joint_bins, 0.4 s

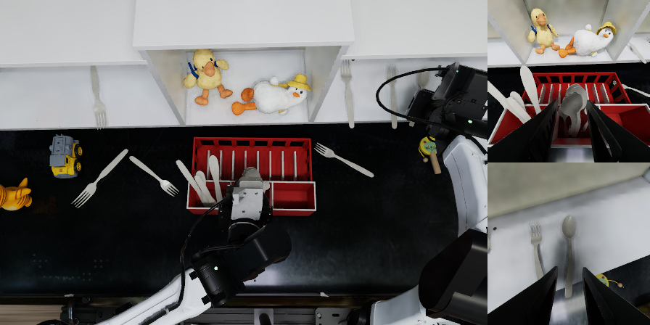R joints -17 108 82 -24 1 3, 479 -402 142, 60 -22 -77, -35 -94 -1, 32. L joints -60 83 46 -5 -48 -33, 288 2 157, 89 -5 -45, -6 -100 -1, 39. Camera 147 -3 848, 27 2 -96, 0 -100 -2

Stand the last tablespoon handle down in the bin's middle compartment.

128 143 126 144 128 129 88 114 108 140 82 117 109 124
